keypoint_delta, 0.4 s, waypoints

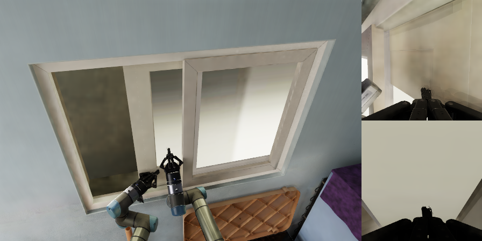R -61 860 927, -18 -67 72, -97 0 -24, 0. L -130 1008 912, 61 0 79, -79 0 61, 0. Camera 1750, 0 58 81, 100 0 0

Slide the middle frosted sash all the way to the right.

R490504500495500499504500501 L489503499499501500499501500
